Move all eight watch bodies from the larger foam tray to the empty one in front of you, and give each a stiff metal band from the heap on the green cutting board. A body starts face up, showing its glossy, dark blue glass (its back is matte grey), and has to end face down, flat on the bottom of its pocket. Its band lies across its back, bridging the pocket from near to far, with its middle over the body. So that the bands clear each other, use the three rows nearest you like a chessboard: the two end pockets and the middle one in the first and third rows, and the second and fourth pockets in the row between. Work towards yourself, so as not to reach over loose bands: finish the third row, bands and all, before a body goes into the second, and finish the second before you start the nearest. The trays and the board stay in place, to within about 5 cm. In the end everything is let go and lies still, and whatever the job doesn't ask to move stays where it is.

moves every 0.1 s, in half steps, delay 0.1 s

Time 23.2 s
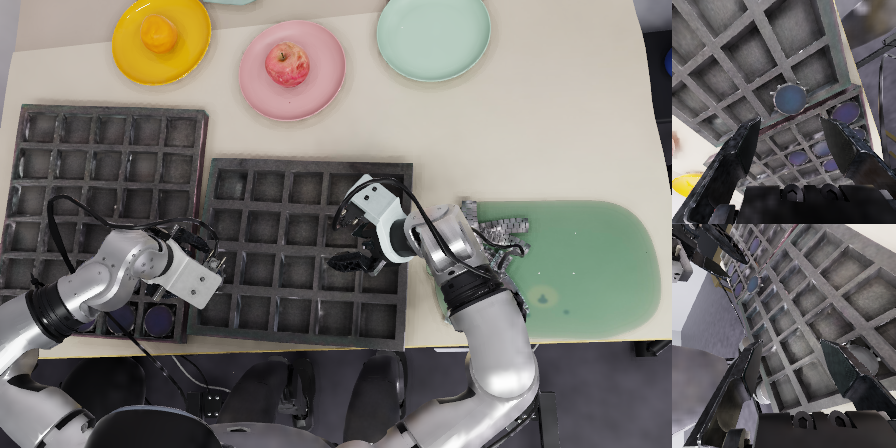C575 R473691289422563500544555571064e521651251 L417696282503600501446502416065e383643251

L496526498
L498520500
L498514500
L498508502
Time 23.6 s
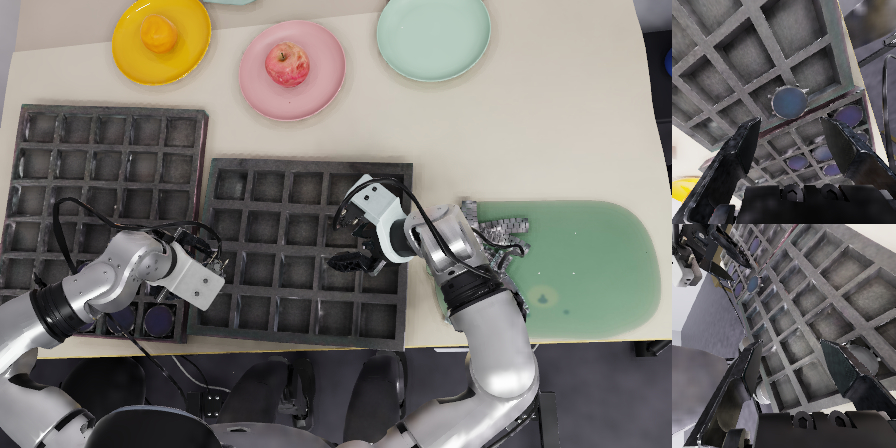C575 R473691289422563500544555571064e521651251 L417698281503600500447501416065e383642251

L498506502
L498506502
L498506502
L498504502
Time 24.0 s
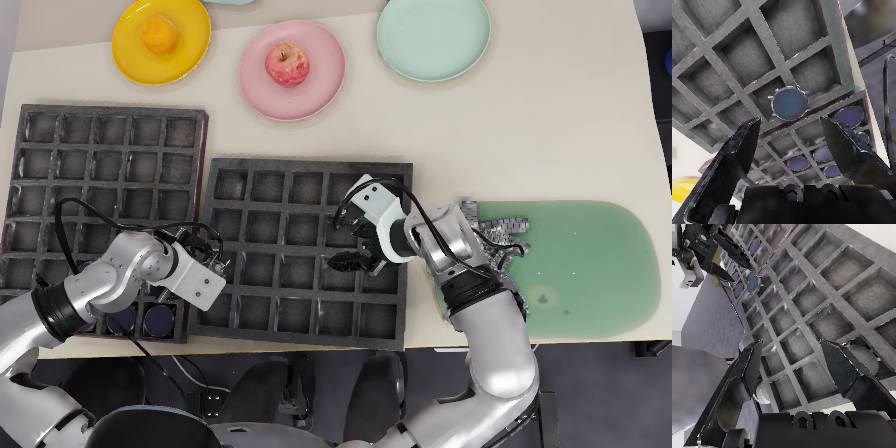C575 R473691289422563500544555571064e521651251 L417698281503600500446501416065e383642251

hold
hold
hold
L500522498498500504500
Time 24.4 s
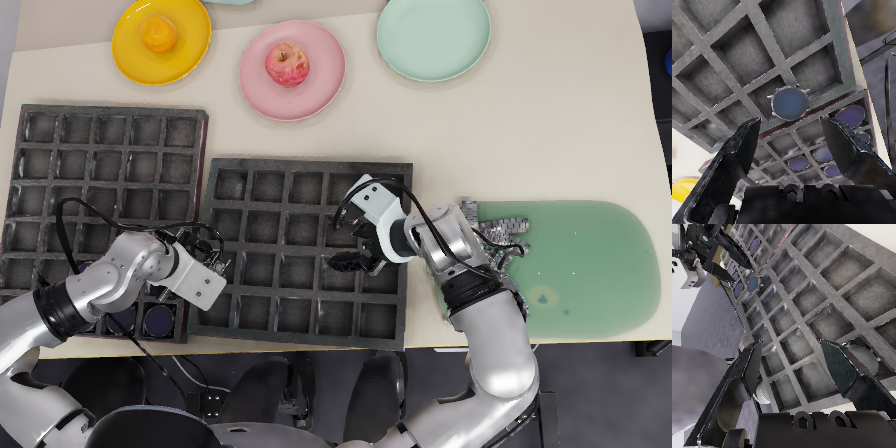C575 R473691289422563500544555571064e521651251 L417699281502600500446501416065e384644252

L500544496498500508500
L498548498498500506500
L496538500
L498524502
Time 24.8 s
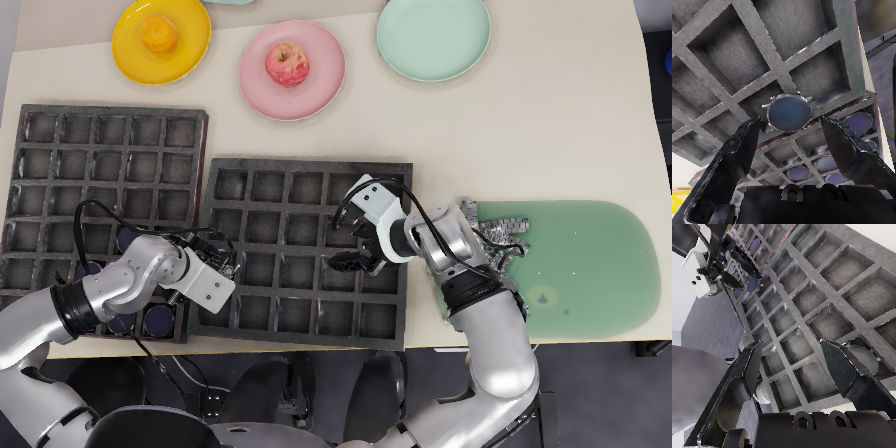C575 R473691289422563500544555571064e521651251 L417706281499600499446498416065e385646253

L500516502
L500508502
hold
L500500498500500500472
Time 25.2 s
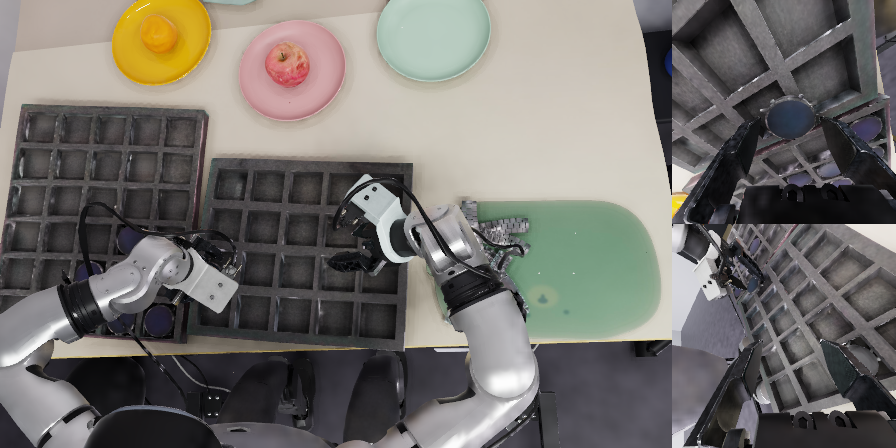C575 R473691289422563500544555571064e521651251 L417708281499600499446499416065e385647254

L500500498500500500472
L500500500500500500483
L498500500500500500490
L498500500500500500490
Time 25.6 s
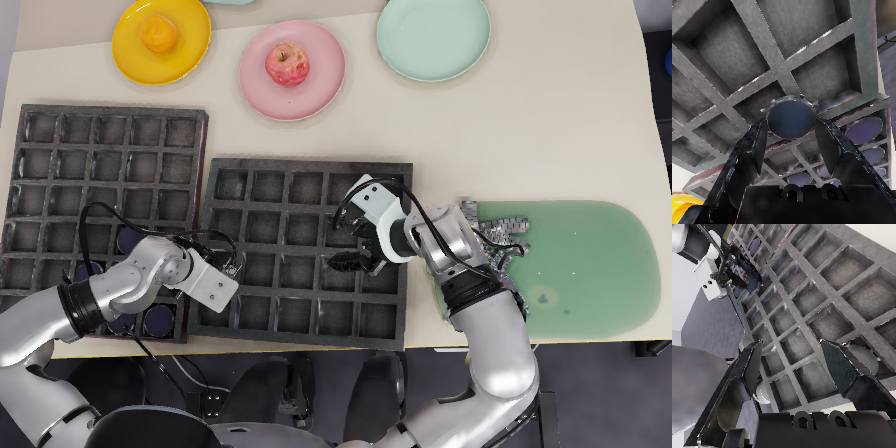C575 R473691289422563500544555571064e521652250 L417708281499600499446499416047e385646253

L500500498500502500490
R496496498500500506500 L500480500
R492492496501500514500 L500458500500500498490
R488488495499500520500 L506454502501502480490
R486488495499500522500 L516462501500506464490
R484486495499500522500 L526468501501510454490
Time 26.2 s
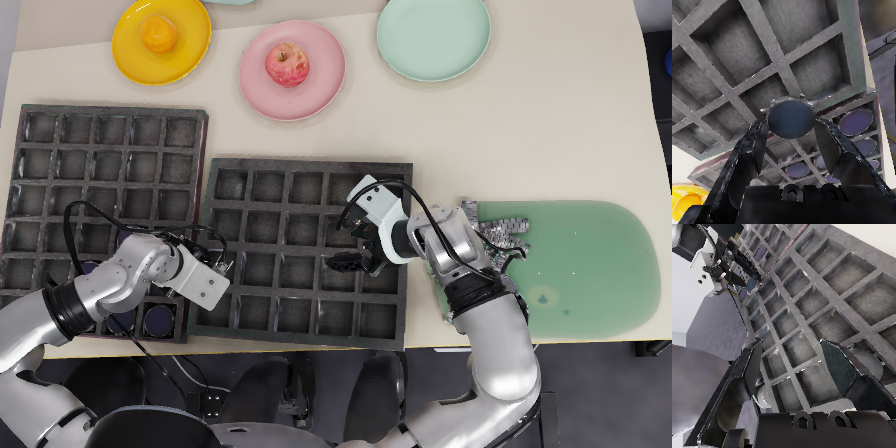C575 R471690289417556500540558571064e521653250 L416702281506600499447503415047e383645251

R484486495499500522500 L534468504501510450490
R486484495499500522500 L540466506503510450490
R486484495499502522500 L545464507503508448490
R486484493497502520500 L548462507503508448490
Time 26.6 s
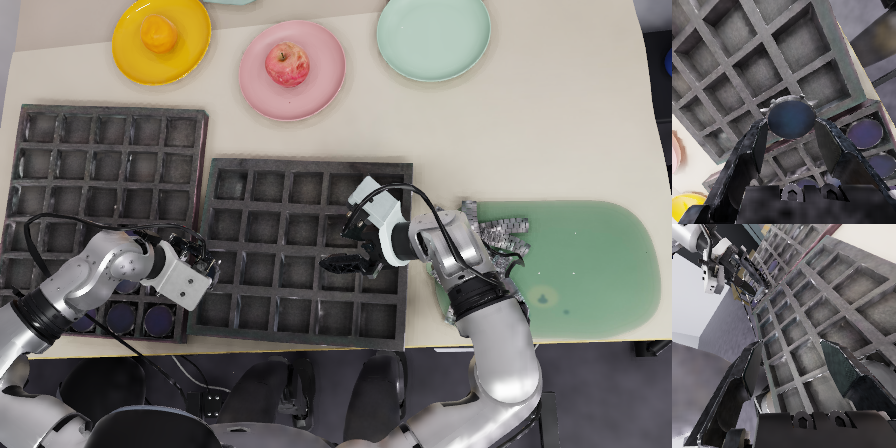C575 R469688288411546501533563571064e522654249 L421698281533594499446518418047e379645246

R486484495499500520500 L551462509503508448490
R484484493499500522500 L553460511505508450490
R486486493499500522500 L555460511505506450490
R483484491497498524500 L557460511505506448490
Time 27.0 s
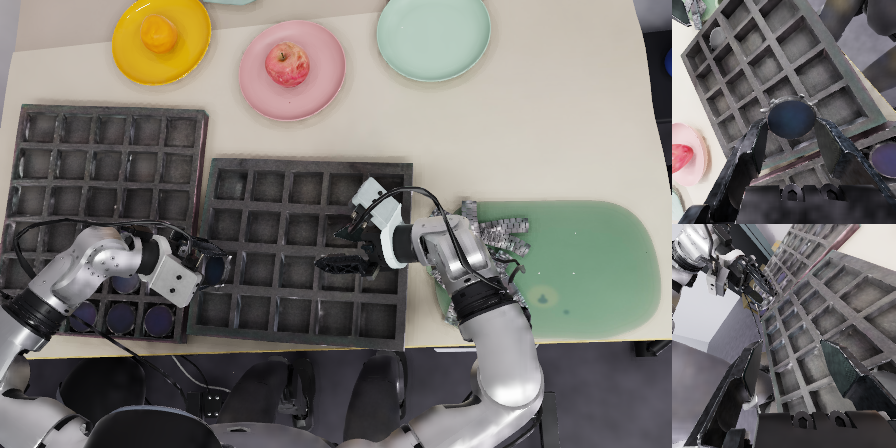C575 R468686288407536502527566570064e522656248 L428694283558581498450534420047e379647245

R481484491499498522500 L557460511505504448490
R482486493497498522500 L557458511507504448490
R484486495499500522500 L557458511509504447490
R484486493497500524500 L555460511509504447490
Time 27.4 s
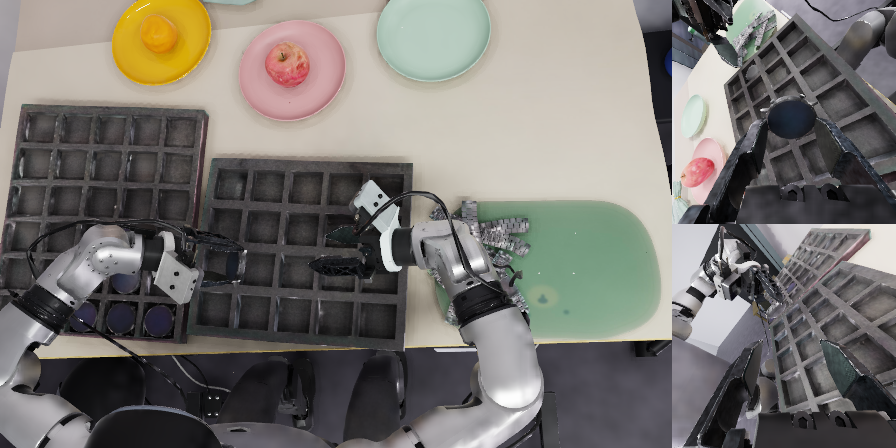C575 R465683287403525501519569570064e523658247 L438690284578562498460549422047e379652247

R486486495497500524500 L553460511509504447490
R488490495499498516500 L535468508506502464490
R490492497499500516500 L529470508506500464490
R492494496499500516500 L527470508506500464490
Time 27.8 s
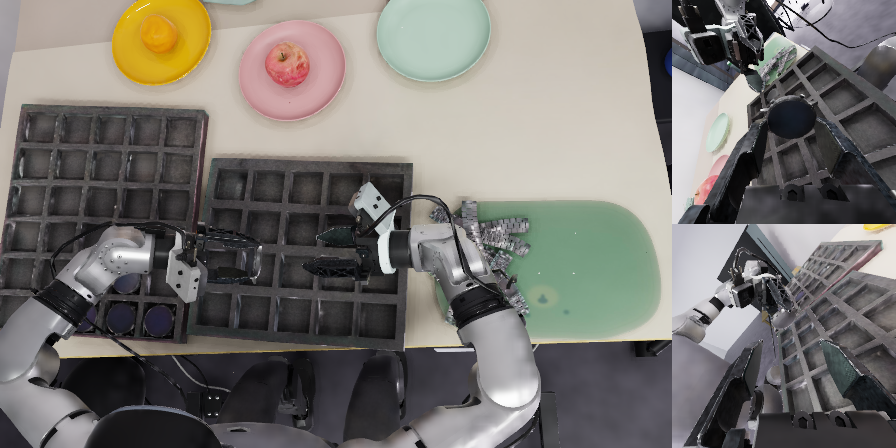C575 R463682286401515501511570570064e522660247 L445687285591541499472559424047e382658249

R490492497497500516500 L526472506506500466490
R490494497499500514500 L523472509506500466490e514536503
R492496496497500514500 L520476507506500468490e514538503
R492496496497500514500 L519476509506500468490
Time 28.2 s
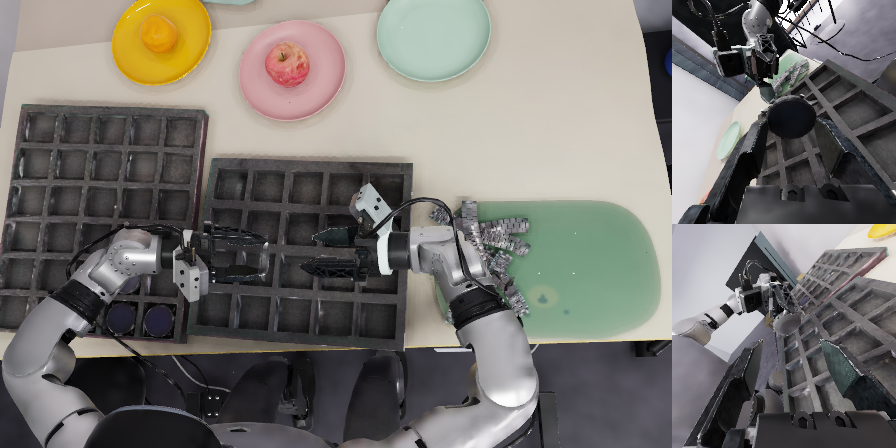C575 R462681286400509501507571570064e522662247 L449686285597525499482564425047e384662249

R492496498499500512500 L512476507509500475490
R490496499499500512500 L512478505506500472490
R488496499499500514500 L514480503506500468490
R490498497497500514500 L514482503506500468490
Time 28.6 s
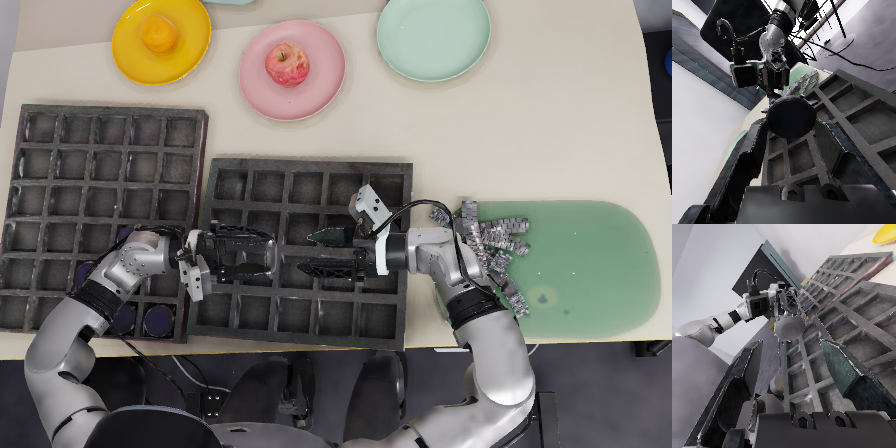C575 R461681286400503501503571570064e521663247 L452685285599511498491568427047e386668250

R494498496497500510500 L506482506505498478490
R496498498 L500482506503498488490
R498498498 L498484504502498494490
R498498498 L500486502502498494490
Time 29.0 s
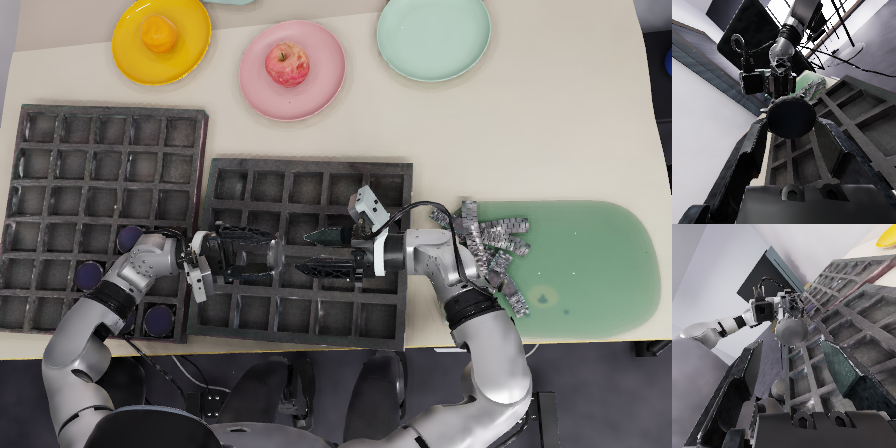C575 R460681286400500502501571570064e521665247 L452684286600505499496569428047e389671250

R496498496 L502486502
R498500496 L502488500
L502492500
L500494500
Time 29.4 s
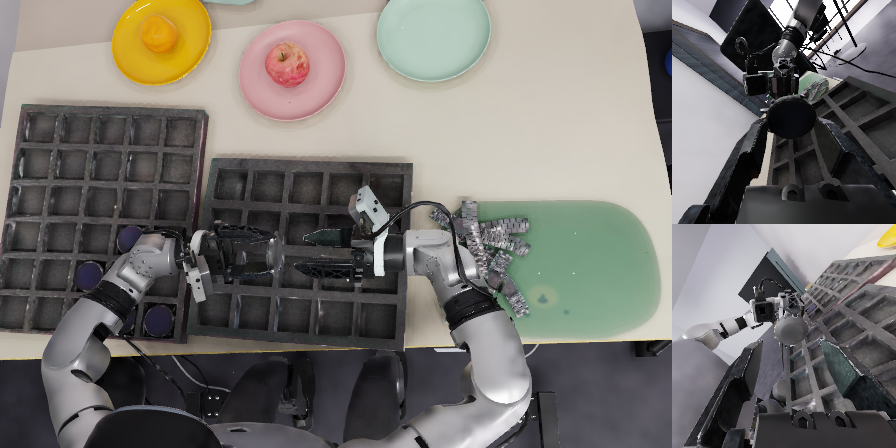C575 R460680286400499502500572569064e521665247 L453683286600503500498570428047e389671250

L500494500
L500496500
hold
hold
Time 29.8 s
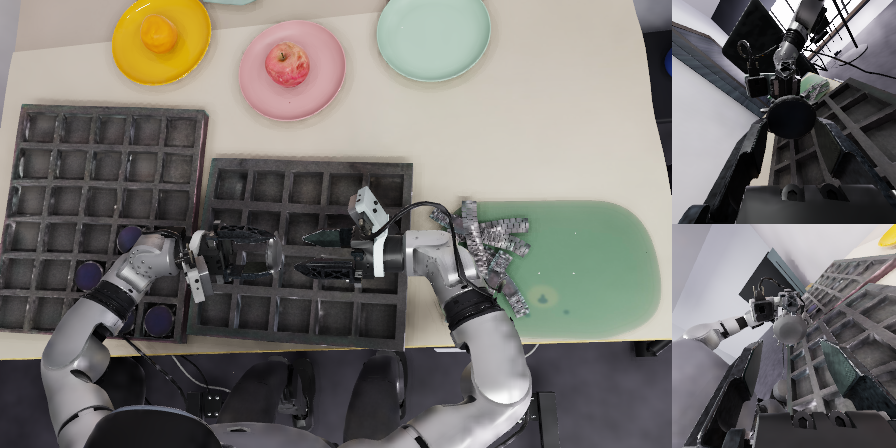C575 R460680286400498501500572569064e521665247 L453682286600502500498570429047e389671250

hold
R472504498500500496500
R444508497500500494500
R442504495
R460500498
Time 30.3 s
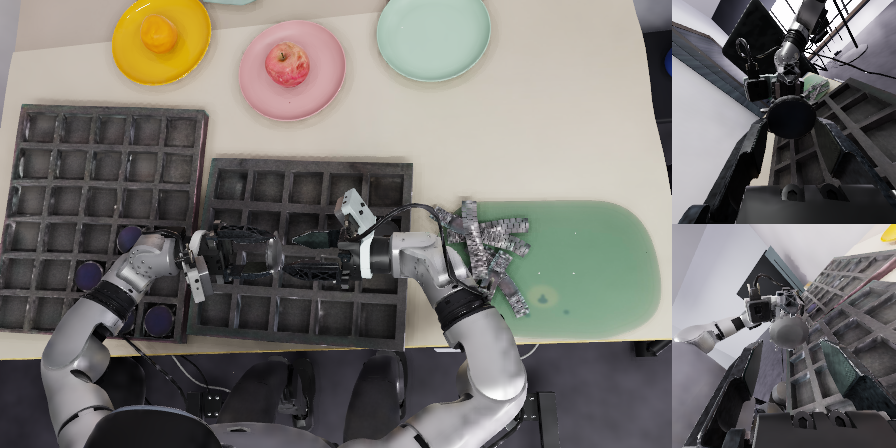C575 R453682285400500501501572569064e519666248 L453682286600502500498570429047e389671250

R480498501
R486498501
R492498500
R494498498
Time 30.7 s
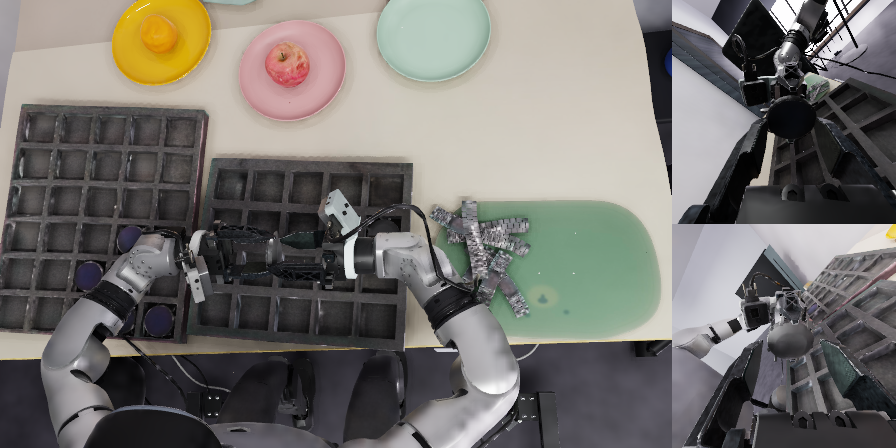C575 R450682286400501502502572569064e518667249 L453682286600502500498570429047e389671250

R496498498500498498472
R498496498500498498472
R498498500500498498484e496508500
R498500500500500498490e496508498
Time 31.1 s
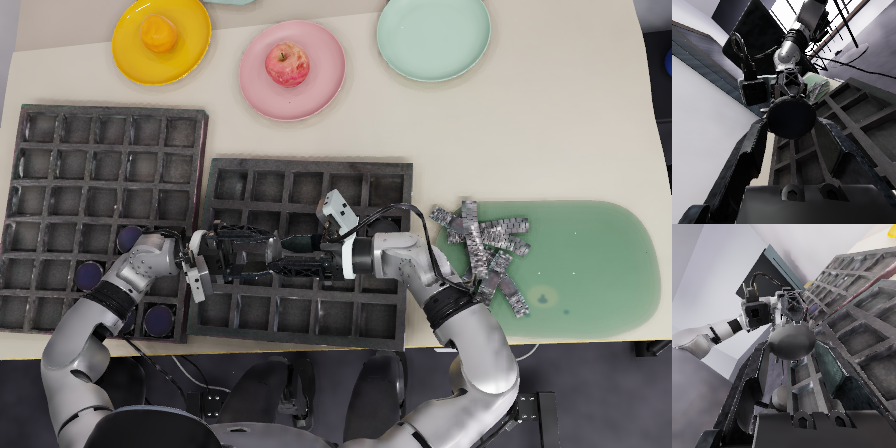C575 R450681285400501501502572569047e518667249 L453682286600502500499570428047e389671250

R500500500500500500490
R500500500500500500490
L502500498500502502514
L500500498500502502511
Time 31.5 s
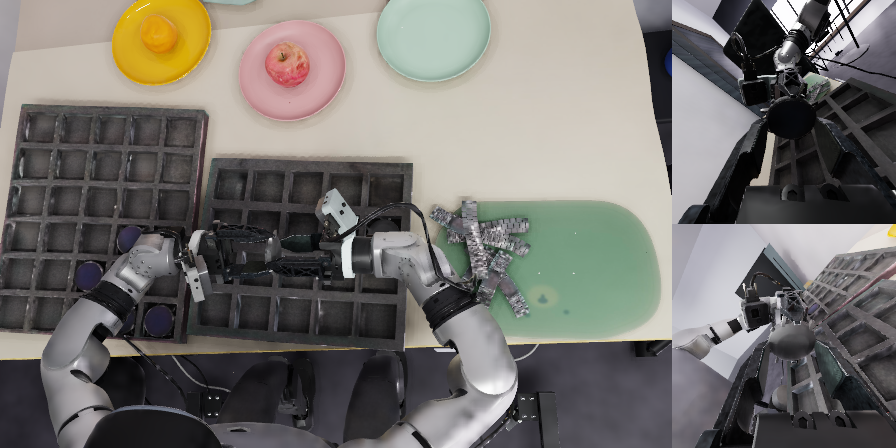C575 R450681286400501501502572569047e518668249 L453682286600502500499570429054e389671250

L500502500500502502507
hold
hold
hold
